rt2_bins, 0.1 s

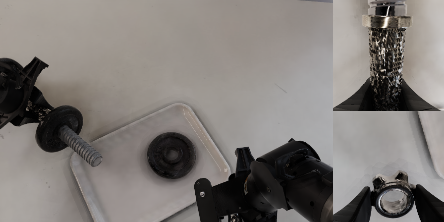R 251 -130 42, 5 3 -100, 97 25 5, 46. L 392 256 52, 21 -34 -92, 79 -49 37, 23. Camera 92 -18 647, 48 5 -88, 11 -99 0

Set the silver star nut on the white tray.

0 128 128 125 128 128 128 169 128 128 128 128 128 127 255
